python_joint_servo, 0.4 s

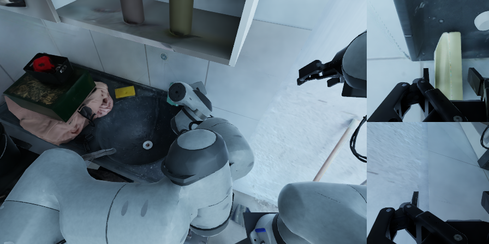R joints -4 -64 -8 -161 -2 125 -6, 345 -364 541, 47 2 -88, 2 100 3, 88. L joints -96 76 66 -110 -129 150 69, 623 -42 204, 66 -25 -71, 40 91 6, 58. Camera -93 30 888, 63 -2 -78, 0 -100 2
right.servo_j([-0.073, -1.109, -0.137, -2.811, -0.036, 2.185, -0.099])
right.gripper.move(0.088)
left.servo_j([-1.680, 1.331, 1.144, -1.927, -2.252, 2.613, 1.198])
left.gripper.move(0.058)

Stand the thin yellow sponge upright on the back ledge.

left.servo_j([-1.702, 1.314, 1.149, -1.960, -2.256, 2.611, 1.211])
left.gripper.move(0.087)
